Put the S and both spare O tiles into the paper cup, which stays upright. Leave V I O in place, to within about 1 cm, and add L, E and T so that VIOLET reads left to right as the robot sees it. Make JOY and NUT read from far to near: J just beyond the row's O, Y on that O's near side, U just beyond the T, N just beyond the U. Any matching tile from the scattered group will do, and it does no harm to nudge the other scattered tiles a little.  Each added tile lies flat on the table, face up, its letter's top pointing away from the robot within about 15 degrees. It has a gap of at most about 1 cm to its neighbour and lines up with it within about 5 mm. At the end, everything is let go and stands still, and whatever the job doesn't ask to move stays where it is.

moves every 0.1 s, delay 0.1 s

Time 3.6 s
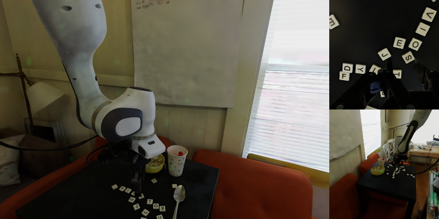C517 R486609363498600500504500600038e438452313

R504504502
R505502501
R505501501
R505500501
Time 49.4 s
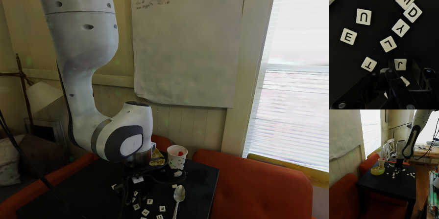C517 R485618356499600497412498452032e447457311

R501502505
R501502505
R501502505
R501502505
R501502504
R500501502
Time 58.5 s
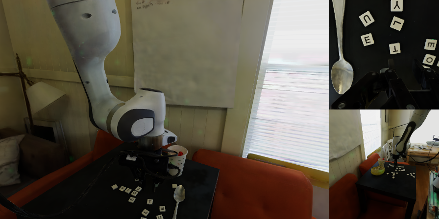C517 R496609364500600500401500515032e444455313

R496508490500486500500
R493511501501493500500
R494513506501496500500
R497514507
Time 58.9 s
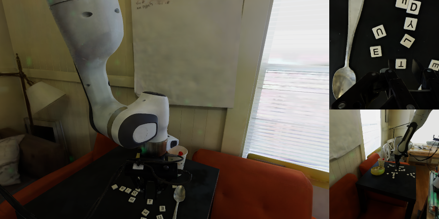C517 R496612359499600498400499502032e446456311

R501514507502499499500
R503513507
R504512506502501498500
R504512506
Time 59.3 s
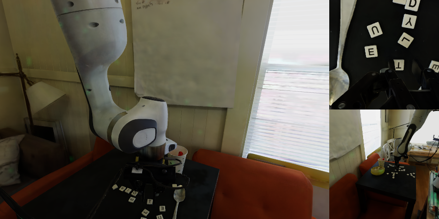C517 R495615360498600498400498502032e448458313

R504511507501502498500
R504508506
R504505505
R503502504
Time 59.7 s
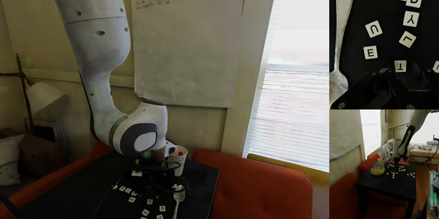C517 R495618361498600498400498504032e450460315

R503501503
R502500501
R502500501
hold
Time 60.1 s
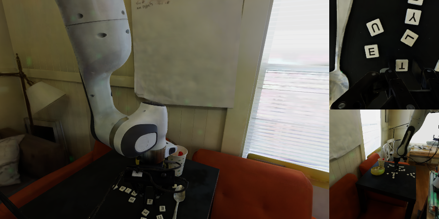C517 R496619361499600498400499505032e450460315

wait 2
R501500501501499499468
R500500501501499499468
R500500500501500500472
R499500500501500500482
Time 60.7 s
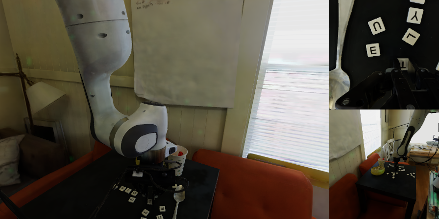C517 R496619362500600499400500504018e450460315

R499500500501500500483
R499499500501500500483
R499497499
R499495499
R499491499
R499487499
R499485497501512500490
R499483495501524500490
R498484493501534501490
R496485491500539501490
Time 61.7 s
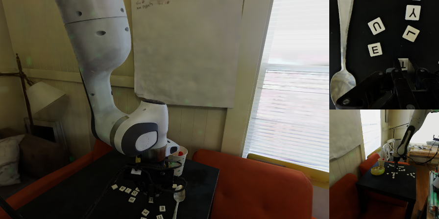C517 R498617362500600500402500517017e450460315

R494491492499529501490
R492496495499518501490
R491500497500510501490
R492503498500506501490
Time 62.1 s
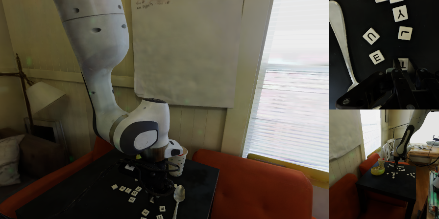C517 R499616361501600500410501543017e448459316

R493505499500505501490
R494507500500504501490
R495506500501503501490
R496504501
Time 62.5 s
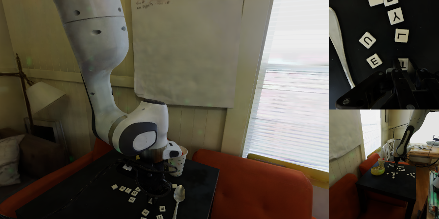C517 R498617361501600499411501546017e448459317

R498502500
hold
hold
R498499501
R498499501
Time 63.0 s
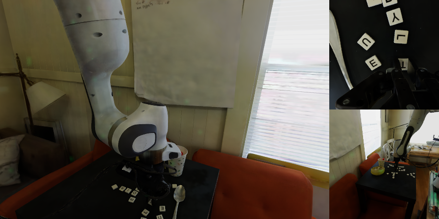C517 R497618361500600499412501547017e449460317

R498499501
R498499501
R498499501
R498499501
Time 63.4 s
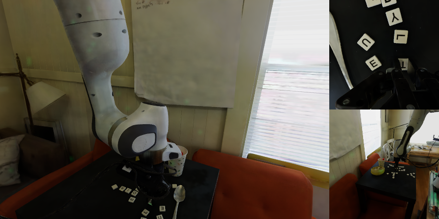C517 R497618361500600500412501548017e449460317

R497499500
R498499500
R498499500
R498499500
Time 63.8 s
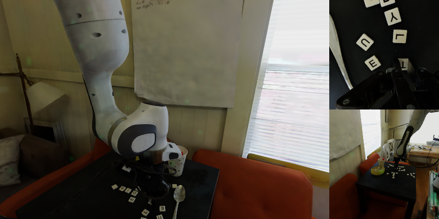C517 R497618361500600500413500549017e449460317

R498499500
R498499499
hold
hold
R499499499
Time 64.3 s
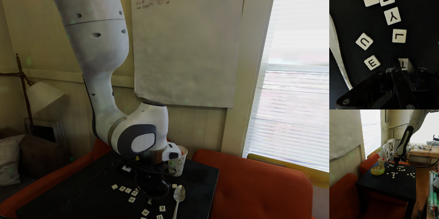C517 R497618362500600500412500548017e448460317

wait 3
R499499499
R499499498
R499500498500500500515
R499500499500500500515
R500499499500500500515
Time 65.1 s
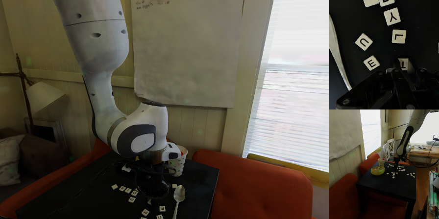C517 R497618362500600500412500548022e448460317

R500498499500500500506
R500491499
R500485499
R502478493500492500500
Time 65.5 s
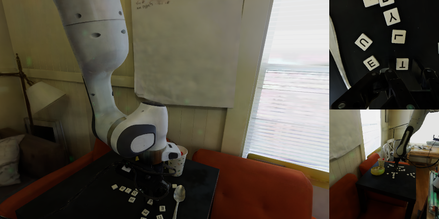C517 R497618362500600500412500548032e448459316

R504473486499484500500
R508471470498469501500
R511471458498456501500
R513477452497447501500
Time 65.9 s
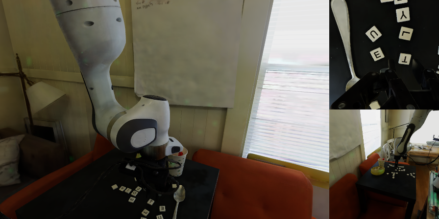C517 R500612359500600502403500523032e446456311

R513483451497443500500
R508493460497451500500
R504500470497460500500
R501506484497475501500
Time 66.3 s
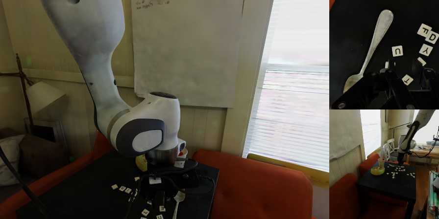C517 R504609348500600502403501478032e446454304

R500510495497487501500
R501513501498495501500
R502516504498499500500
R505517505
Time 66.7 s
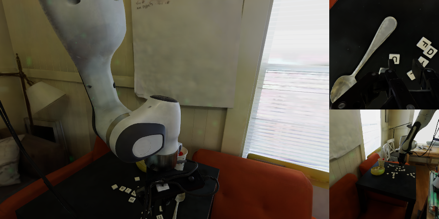C517 R503611345499600501407500463032e448455303

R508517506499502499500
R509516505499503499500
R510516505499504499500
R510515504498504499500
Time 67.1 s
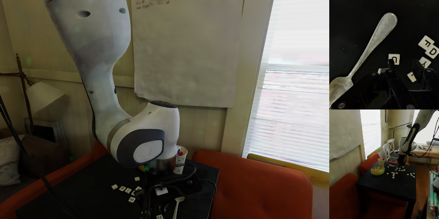C517 R503615346499600501407499464032e451457304

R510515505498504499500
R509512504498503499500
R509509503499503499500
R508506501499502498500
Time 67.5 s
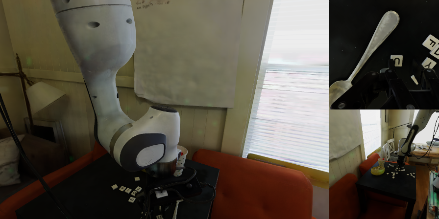C517 R503617347498600501406499465032e453459305

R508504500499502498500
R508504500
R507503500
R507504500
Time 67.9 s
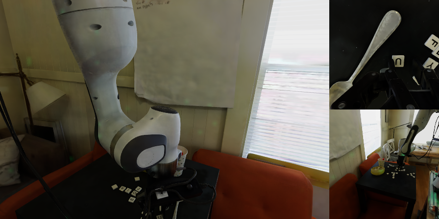C517 R503618347499600501406499466032e453459306

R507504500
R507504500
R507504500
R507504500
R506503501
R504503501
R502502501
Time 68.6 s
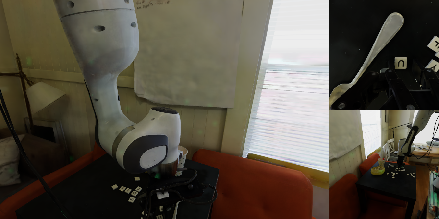C517 R505618347500600500406500467032e454460306

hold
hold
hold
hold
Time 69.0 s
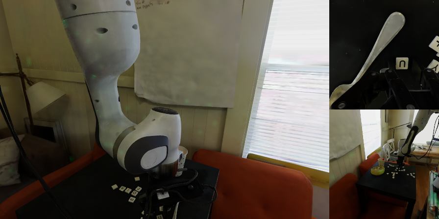C517 R505619347500600500406500467032e454460306

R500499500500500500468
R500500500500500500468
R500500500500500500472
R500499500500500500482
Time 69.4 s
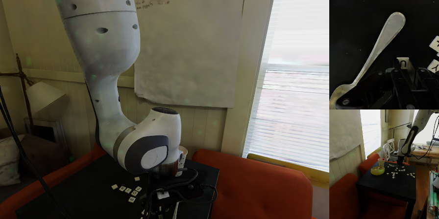C517 R505619347500600500406500467018e454460306

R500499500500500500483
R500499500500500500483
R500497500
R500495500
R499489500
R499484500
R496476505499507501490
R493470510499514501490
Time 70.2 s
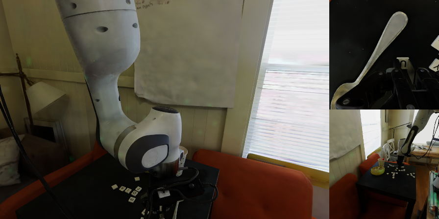C517 R506618348501600500405501468017e454460306

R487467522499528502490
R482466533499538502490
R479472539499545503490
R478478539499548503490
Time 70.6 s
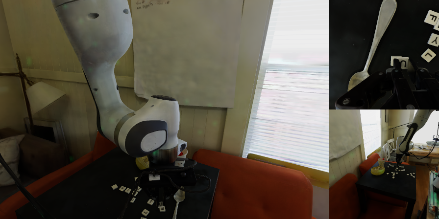C517 R504610358502600501400502501017e448457309

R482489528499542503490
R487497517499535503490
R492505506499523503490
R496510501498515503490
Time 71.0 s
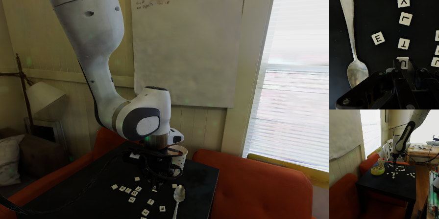C517 R500608366502600501407502537017e445456313

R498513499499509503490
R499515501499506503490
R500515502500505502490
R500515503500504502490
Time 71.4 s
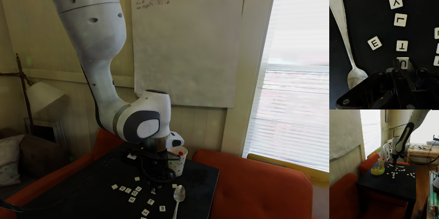C517 R500612366501600500410501543017e446458316

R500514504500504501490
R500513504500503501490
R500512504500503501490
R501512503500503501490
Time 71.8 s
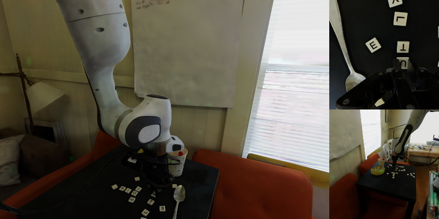C517 R500615367501600499411501546017e448460318

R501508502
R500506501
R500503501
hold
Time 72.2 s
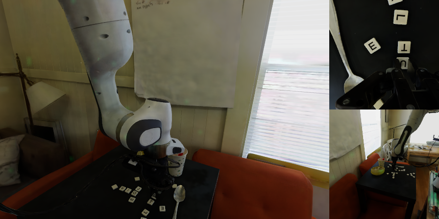C517 R500617367500600499412501547017e449461319

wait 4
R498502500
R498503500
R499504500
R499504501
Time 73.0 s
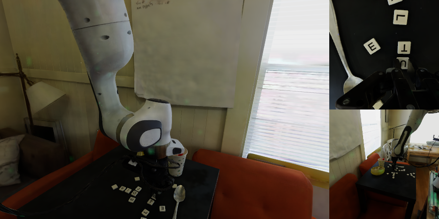C517 R500618367500600499412501547017e450462319

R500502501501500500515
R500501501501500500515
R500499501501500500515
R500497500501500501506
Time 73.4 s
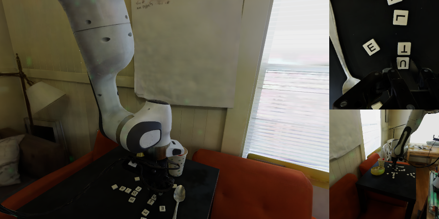C517 R500619367500600499412501547029e450462319

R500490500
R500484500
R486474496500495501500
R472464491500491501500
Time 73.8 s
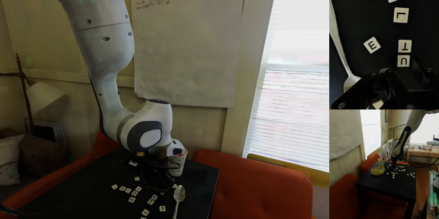C517 R501617368501600500412501548032e448461319

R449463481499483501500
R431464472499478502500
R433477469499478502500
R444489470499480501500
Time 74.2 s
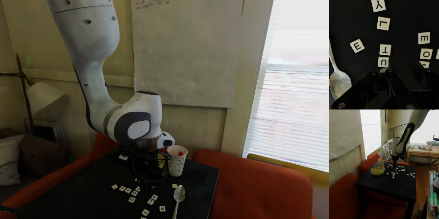C517 R490611367500600500407500536032e443456316

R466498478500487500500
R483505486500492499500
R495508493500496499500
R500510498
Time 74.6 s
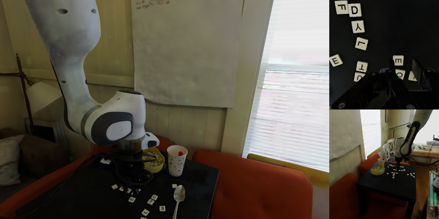C517 R479611362499600499403499526032e438452313

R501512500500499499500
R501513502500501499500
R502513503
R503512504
